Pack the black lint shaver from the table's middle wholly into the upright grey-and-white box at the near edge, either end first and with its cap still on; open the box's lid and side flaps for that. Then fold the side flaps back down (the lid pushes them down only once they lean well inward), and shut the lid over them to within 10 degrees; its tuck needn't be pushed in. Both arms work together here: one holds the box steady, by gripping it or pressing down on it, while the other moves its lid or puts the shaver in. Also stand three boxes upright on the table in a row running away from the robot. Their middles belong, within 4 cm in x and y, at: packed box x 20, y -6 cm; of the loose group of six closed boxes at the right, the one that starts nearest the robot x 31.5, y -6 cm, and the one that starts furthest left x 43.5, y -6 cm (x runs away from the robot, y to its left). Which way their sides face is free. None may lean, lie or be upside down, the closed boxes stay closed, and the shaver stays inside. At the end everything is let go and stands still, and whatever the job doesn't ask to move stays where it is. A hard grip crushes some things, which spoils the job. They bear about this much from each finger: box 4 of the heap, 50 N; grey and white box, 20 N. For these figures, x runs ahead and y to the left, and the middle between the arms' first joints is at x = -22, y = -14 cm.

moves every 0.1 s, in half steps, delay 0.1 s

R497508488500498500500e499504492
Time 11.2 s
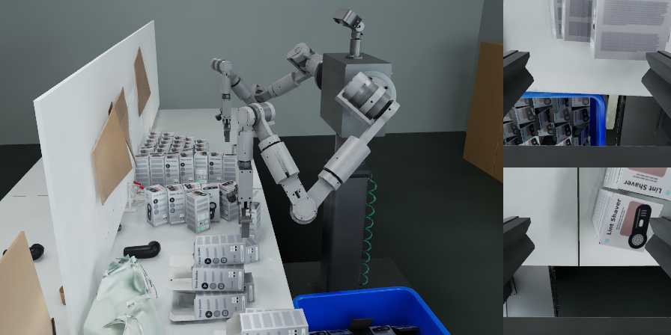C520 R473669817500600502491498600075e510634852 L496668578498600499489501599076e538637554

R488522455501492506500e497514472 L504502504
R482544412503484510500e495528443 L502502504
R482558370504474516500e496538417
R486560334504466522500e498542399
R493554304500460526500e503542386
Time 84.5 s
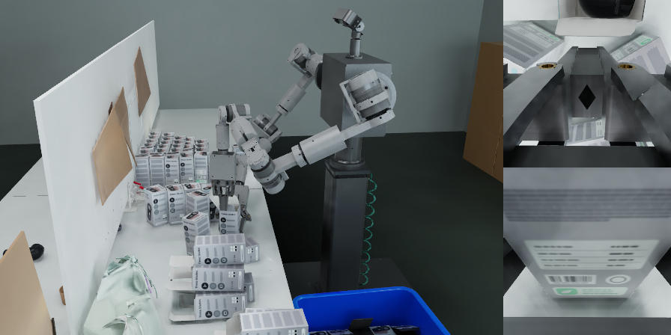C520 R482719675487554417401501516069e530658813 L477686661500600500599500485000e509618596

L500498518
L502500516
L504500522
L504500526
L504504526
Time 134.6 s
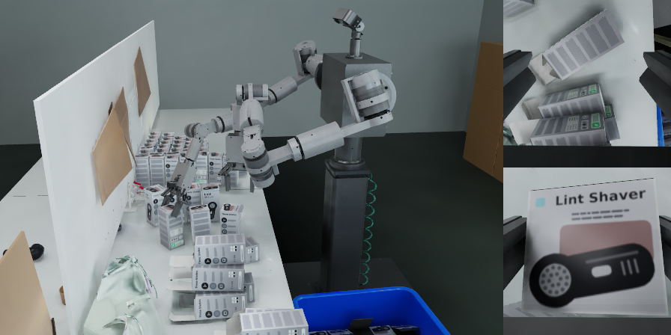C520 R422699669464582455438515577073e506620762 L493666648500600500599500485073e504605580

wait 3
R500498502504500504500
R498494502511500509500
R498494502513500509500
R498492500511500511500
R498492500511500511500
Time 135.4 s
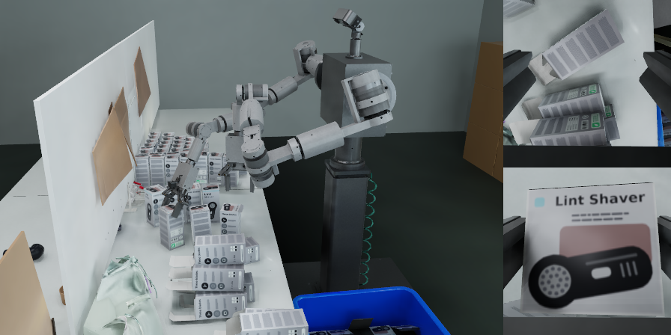C520 R422699670460583460437507578074e507620761 L493666648500600500599500485073e504605580

R498492502511500509500
R498486504507500507500
R497480506
R496476504
R496478504
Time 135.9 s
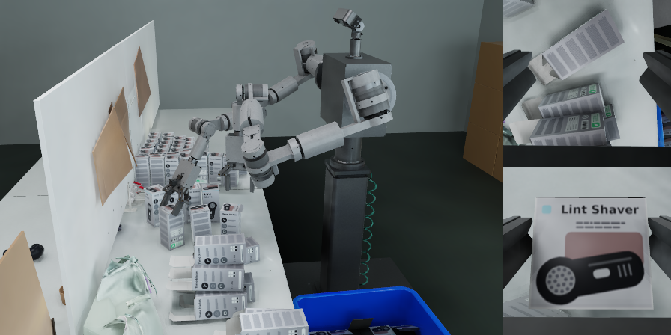C520 R422695670456583465437499578074e509620759 L493666648500600500599500485074e504605580

R498478504
R502478504500502500500
R505476507
R507474509
R503486506
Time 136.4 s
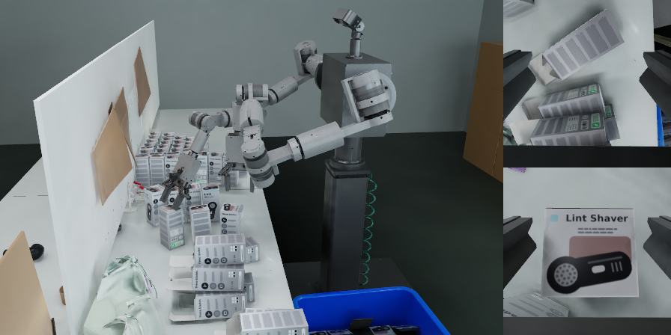C520 R422689671456583465437499578074e508621760 L493666648500600500599500485074e504605580

R503486506
R507478509
R505484507
R502494504
hold
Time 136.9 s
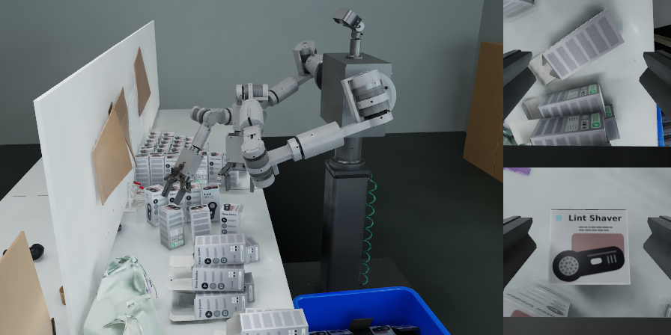C520 R424686672456583465437499578074e509623762 L493666648500600500599500485074e504605580

hold
hold
hold
hold
hold
hold
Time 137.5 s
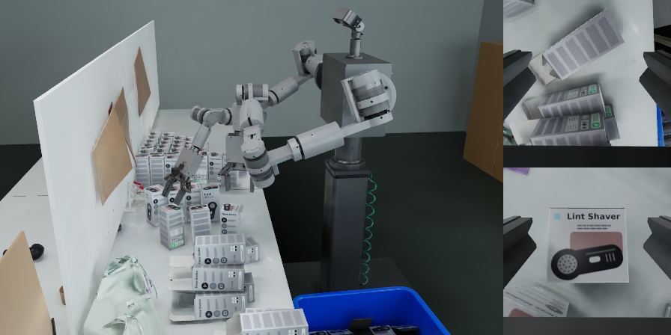C520 R424685673456583465438499578074e509623762 L493666648500600500599500485074e504605580

hold
hold
hold
hold
hold
